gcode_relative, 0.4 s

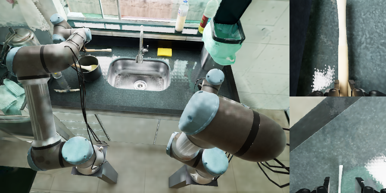R 419 -357 85, 29 -22 -93, 61 79 0, 45. L 784 521 39, 19 -24 -95, -98 -9 -17, 17. Camera -167 6 968, 52 2 -85, 7 -100 2

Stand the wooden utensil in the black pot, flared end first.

T1 G91 G1 X0.0 Y0.0 Z0.0 A0.0 B0.0 C0.0 S45.0
T2 G91 G1 X-4.6 Y-4.6 Z16.8 A0.0 B0.0 C0.0 S0.3
